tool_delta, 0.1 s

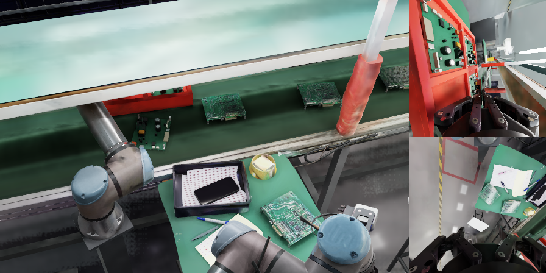R 332 875 430, 39 88 29, -56 -2 83, 88. L -403 1129 1485, 96 27 8, 28 -96 -5, 4. Camera 1292, 0 74 68, 100 0 0

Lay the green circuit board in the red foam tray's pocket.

L490481498495512496496
